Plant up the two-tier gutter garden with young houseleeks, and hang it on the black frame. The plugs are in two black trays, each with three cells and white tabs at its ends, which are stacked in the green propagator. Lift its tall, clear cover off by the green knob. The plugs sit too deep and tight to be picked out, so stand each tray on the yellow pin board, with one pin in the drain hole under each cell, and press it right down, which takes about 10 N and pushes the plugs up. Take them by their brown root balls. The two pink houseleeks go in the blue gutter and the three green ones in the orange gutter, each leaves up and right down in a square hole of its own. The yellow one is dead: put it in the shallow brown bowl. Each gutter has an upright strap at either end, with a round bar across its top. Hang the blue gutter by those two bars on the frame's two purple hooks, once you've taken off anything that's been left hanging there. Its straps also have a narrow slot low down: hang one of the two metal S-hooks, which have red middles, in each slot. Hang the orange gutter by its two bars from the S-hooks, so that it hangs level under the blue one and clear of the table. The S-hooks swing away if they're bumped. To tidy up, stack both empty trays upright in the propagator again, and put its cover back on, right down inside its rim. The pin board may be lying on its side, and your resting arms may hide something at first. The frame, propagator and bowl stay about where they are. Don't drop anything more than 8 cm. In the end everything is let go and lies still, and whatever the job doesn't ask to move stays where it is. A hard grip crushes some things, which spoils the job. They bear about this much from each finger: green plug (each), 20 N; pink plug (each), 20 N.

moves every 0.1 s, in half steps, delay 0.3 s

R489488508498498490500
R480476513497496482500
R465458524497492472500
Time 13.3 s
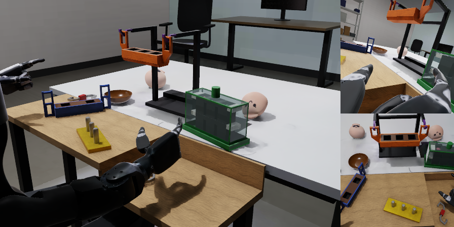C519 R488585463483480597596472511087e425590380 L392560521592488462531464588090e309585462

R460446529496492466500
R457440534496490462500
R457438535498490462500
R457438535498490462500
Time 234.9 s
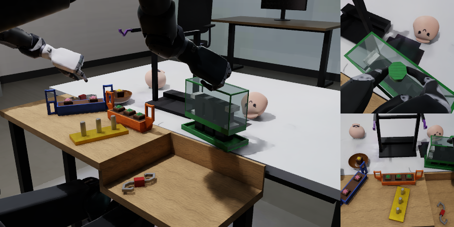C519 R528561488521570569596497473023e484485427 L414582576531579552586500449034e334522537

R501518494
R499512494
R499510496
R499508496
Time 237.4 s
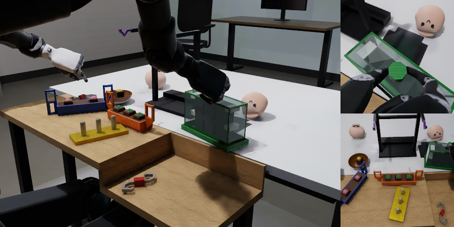C519 R527569487521570568596497473023e485492429 L414582576531579552586500449034e334522537

R500502498498500500525
R500500500498500500525
R500500500498500500518
R498504498498500502506
R496504499
R498504498
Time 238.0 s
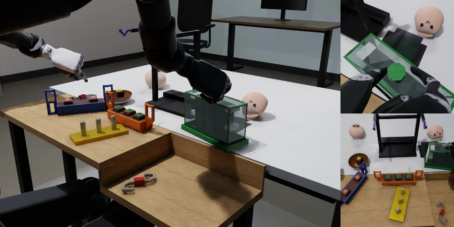C519 R528569488522570568596497473037e485492429 L414582576531579552586500449034e334522537

R500502498
R500486502 L498518500
R501468504 L496538499
R499446504500492500500 L494550499
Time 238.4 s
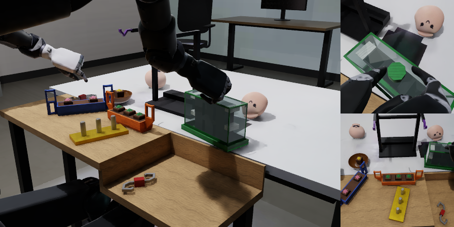C519 R528569487521570568596497473038e485491429 L414582576531579552586500449034e335522537

R498432500500486498500 L493558493
R495428485499476496500 L497538494e518506501
R493430473497470496500 L499520494e515492504
R491432459496466499500e525446409 L504498499
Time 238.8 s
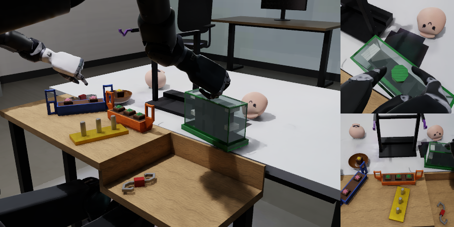C519 R526565488518572567597498476038e485487427 L413586577532579553586499449034e336524537

R493430457498464498500e527454396 L513482506
R499436447498466500500 L507490503
R502442441496468499500 L504496501
R496444452497466496500 L504498501
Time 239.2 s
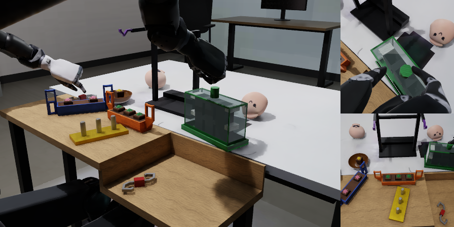C519 R522554484502575567600496502038e487477417 L412592576530580552586501449034e337525537

R495448458499464496500e510478413 Le511486502
R499464460499464496500e513494417 Le513484504
R505478455499466496500 L502494502
R505488455499466496500 L505492503
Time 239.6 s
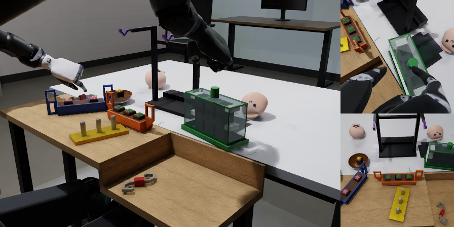C519 R519546475485578561596496529038e489470401 L412591576531580552586500449034e338525537

R501488459499466496500
R499502460499466494500e515526441 L496506499
R499518456497464494500e517536444
R499550447494470499496
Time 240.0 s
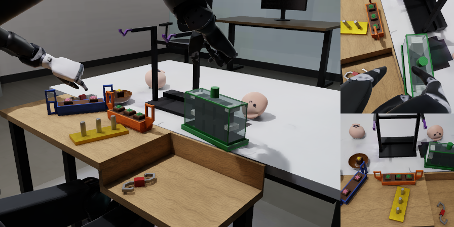C519 R517543468470580552584495555038e491470389 L413590576531579552586500449034e339523538

R500574441490474500500 Le509488503
R495560458492478499500 Le511488502
R494554464494482499495e515542479 L502496500
R493550469494480499495e515544479 L504494501
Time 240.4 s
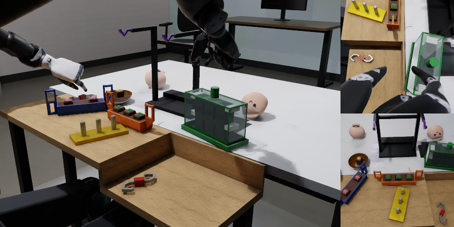C519 R516546462462583542566493575038e493475382 L412591576531580552586500449034e339523538

R494554464494484501500
R498552466492488501500 L496504499
R496532478496492501500
R497524484498494500500e506524487
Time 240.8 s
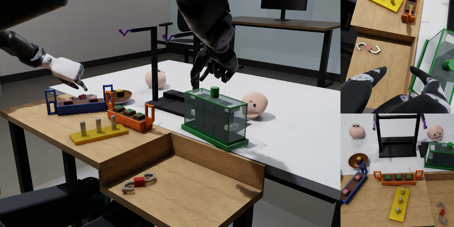C519 R514555457458585533554494584035e495481379 L413590576531579553586500449034e340522538

R496520487498492500500e506526485
R497524482496494501500 Le509490503
R501526480494496501500 Le511490502
R497520484496494501500 L504496499
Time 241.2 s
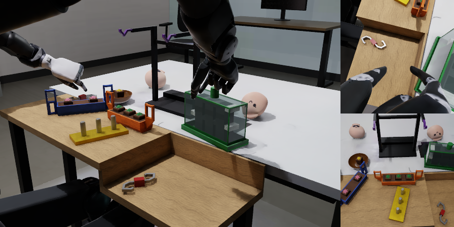C519 R514560454457586528548496588035e496485378 L412591576531579553586500449034e340521538

R496518488498492500500e504522487 L506496499
R496518488498494500500e504524485
R500518486 L496504501
R503518483
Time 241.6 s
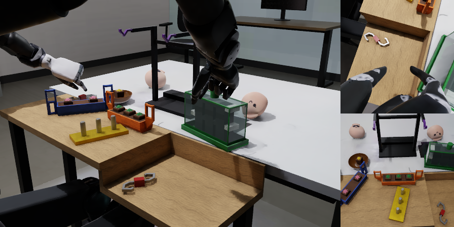C519 R514563452456586524544497590035e497487377 L412590576531579552586500449034e341520538

R503506491
R501504494
R501504494
R501504496
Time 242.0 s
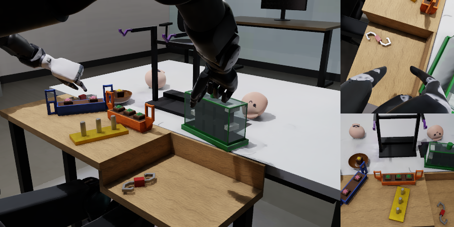C519 R513565451455586524543498590035e497490376 L412591576531579552586500449034e341520538

R501502496
hold
hold
hold
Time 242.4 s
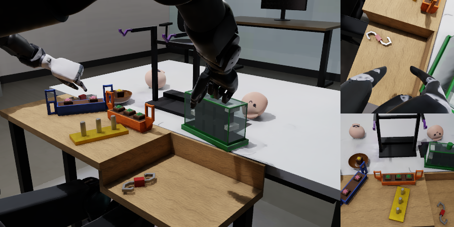C519 R513565451455586523543498590035e497490376 L412591576531579552586500449034e342520538

hold
L500508500
L502516500
L502526500
L500534498
L497536496
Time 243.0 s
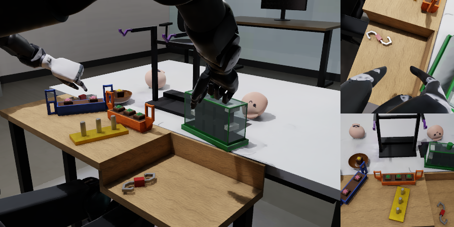C519 R513565451455586523543498590035e497490376 L413590576531579553586500449034e342521538

L497536496
L497532496
L497528496
L497518496498500502492
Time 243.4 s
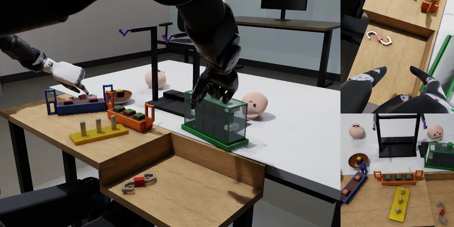C519 R513565451455586523543498590035e497490376 L414595576532579553586500449034e344524538

L496510499498500502492
L496506499
L496506499
L496506499
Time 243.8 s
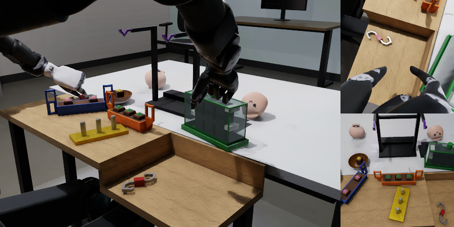C519 R513565451455586523543498590035e497490376 L414598576531579553586500449031e345527537

L496506499
L498504498498500500474
L498504498498500500474
L498502498500500500490
L498502500500498500490
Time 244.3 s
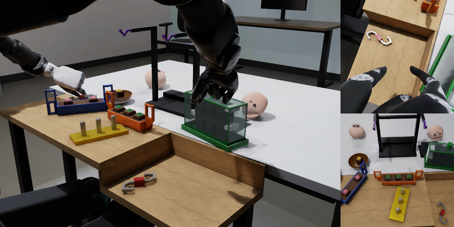C519 R513565451455586523543498590035e497490376 L413598576531579553586500449022e345527537

L498500500500498500490
L500488498
L500474498
L502452489
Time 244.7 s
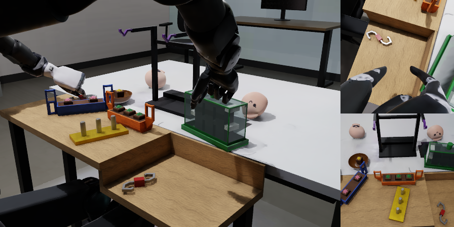C519 R513565451455586523543498590035e497490376 L414598576531579552586500449014e345527537

L505432481502498500490
L510412460502496500490
L512400447504494499490
L515396431504494497490
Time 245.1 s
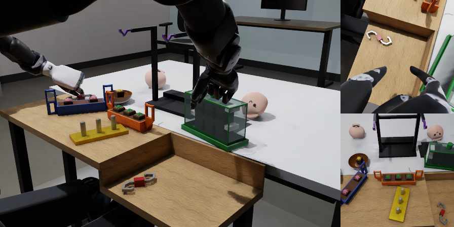C519 R513565451455586523543498590035e497490376 L413596573529581551586501449014e342523538

L516394424504492497490
L514414425502492498490
L515434431501492496490
L512452437499492496490
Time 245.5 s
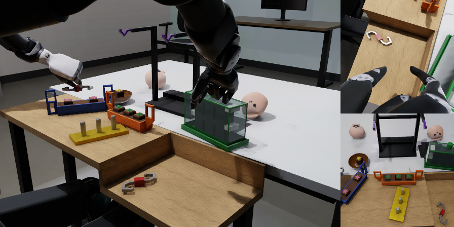C519 R513565451455586523543498590035e497490376 L414583560523582552588504453014e334510538

L511472431497494496490
L510486427497494496490
L508496426498492498490
L504512426498494498490e500548502
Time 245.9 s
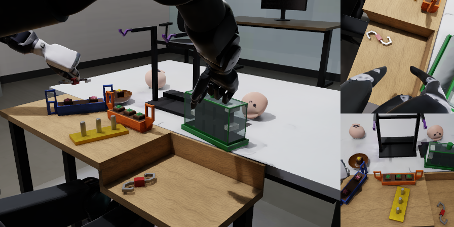C519 R513565451455586523543498590035e497490376 L416574546520582553591504459014e331504537

L502530425497496496490e500570502
L490550427496496499490
L482568428494496503490
L491562431498498498490
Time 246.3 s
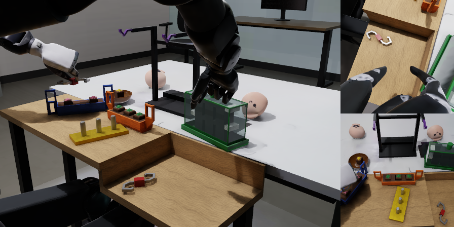C519 R513565451455586523543498590035e497490376 L418571535520581556593502464014e331508538

L491566431498496498490e486628478
L483558446492496503490
L479564447490498504490
L487552460
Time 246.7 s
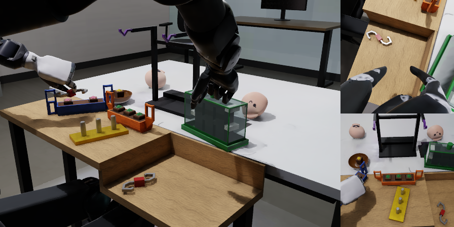C519 R513565451455586523543498590035e497490376 L417579525520578559594501467014e332522537

L493546461496498499490e489576471
L494538466498496498490e487572470
L492530475
L490532479
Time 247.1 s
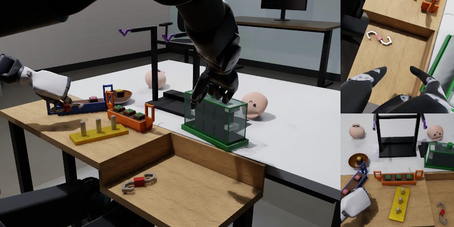C519 R513565451455586523543498590035e497490376 L415588517519579558595501468014e330536533

L498522490
L501520494e482542475
L501516496e477546469
L494524491
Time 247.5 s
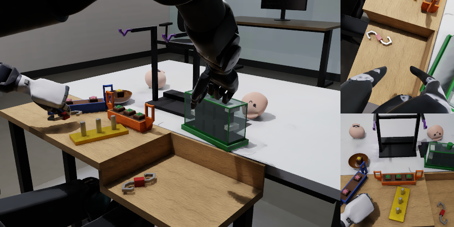C519 R513565451455586523543498590035e497490376 L414594513518580557595500469014e329545530

L490526489
L497516494
L502512500e483534472
L502506502e479538469
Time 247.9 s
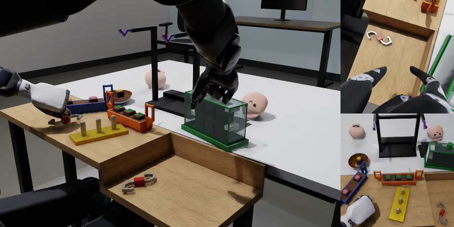C519 R513565451455586523543498590035e497490376 L414597512518580557595500470014e326551526

L495510495
L492512491
L500504498
L500502500
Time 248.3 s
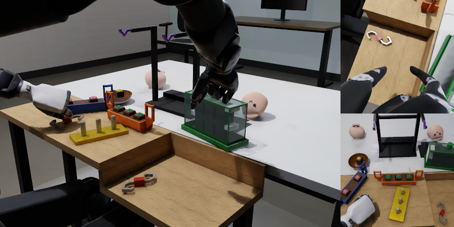C519 R513565451455586523543498590035e497490376 L415598513519579558595500469014e324555523

hold
L500502500500500500524
L500500500500500500524
L500500500500500500516
L500498500500500500505
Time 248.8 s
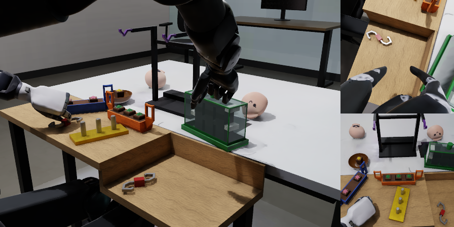C519 R513565451455586523543498590035e497490376 L415598512519580558595500470015e323556522

hold
hold
hold
L496484501
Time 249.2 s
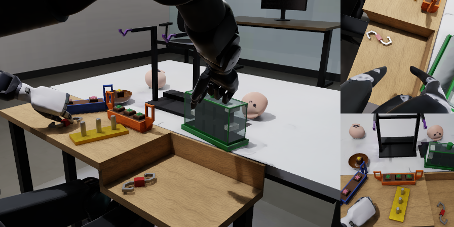C519 R513565451455586523543498590035e497490376 L414599512518580557595500470028e323556522

L490472502
L482460503504496499500
L477454508510494500500e478502491
L475458510518488499500e482520479
L471474507520482501500
L469492499521480503500
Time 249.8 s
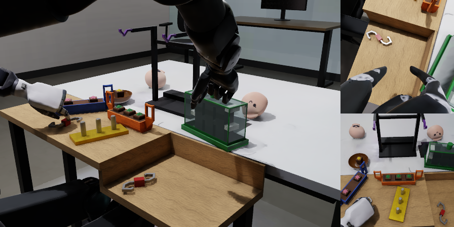C519 R513565451455586523543498590035e497490376 L412594512517579559596501471028e322556522

L474490502524480500500
L474498500524480500500e496556450
L474502502524480500500e490560441
L472510501522478498500
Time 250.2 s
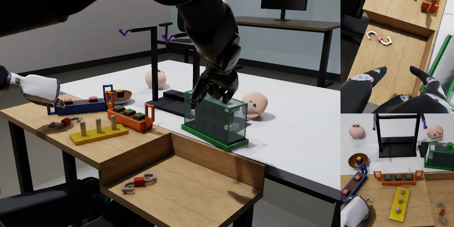C519 R513565451455586523543498590035e497490376 L407587517508566575599505485028e320560518

L470514503522476498500
L469514507524476500506
L471514507525478502506e485552421
L473512507525478502512e486554413
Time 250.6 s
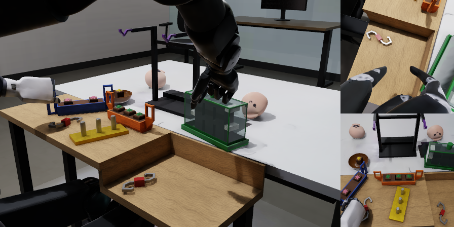C519 R513565451455586523543498590035e497490376 L402584520497549587600504501028e319569509

L472518501521476503510
L483522493511486502506
L490512500508490501511e496524450
L489504510512490500511e494522452
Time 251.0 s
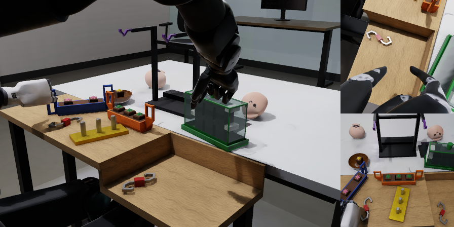C519 R513565451455586523543498590035e497490376 L396583524483529594599501517037e317577498

L487508508511488502507
L492512501505492503500
L497504507504494499500
L498500512506496499500e501508482
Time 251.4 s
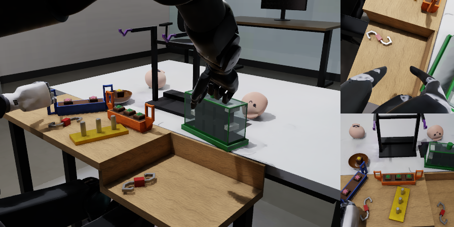C519 R513565451455586523543498590035e497490376 L394584525476520595597500525046e317581490

L498500514506496499500e499508484
L497504507
L500504500
hold
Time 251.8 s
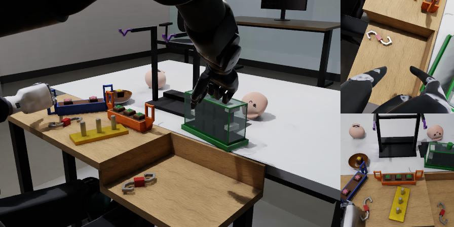C519 R513565451455586523543498590035e497490376 L393584527472516595596499528046e317582487

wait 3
L501498508
L505498515
L508498525
L511498531
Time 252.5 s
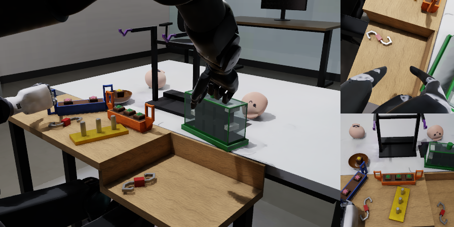C519 R513565451455586523543498590035e497490376 L393585527472515595596499529046e317583486

L511494533
L511494531
L508496525
L508496523
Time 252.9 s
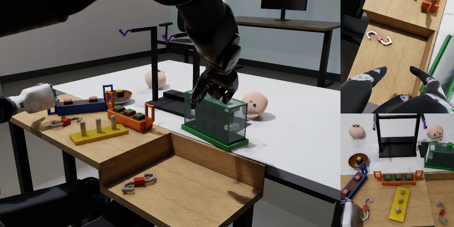C519 R513565451455586523543498590035e497490376 L394585531471516594596500529046e318582488

L504496513500500500495
L503496508500500500495
L501496504
L500498502
